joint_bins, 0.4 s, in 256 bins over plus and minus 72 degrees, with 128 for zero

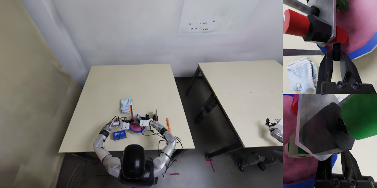R joints -79 -48 87 24 39 -12 14, 405 -26 99, 55 71 -43, 74 -18 65, 13. L joints -72 62 -71 23 -22 -22 -41, 366 82 104, 37 -68 -63, -76 17 -63, 13. Camera -65 -41 1072, 62 1 -79, 0 -100 -2

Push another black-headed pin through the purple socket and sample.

128 122 129 112 129 138 118 0 128 126 128 132 128 122 126 0
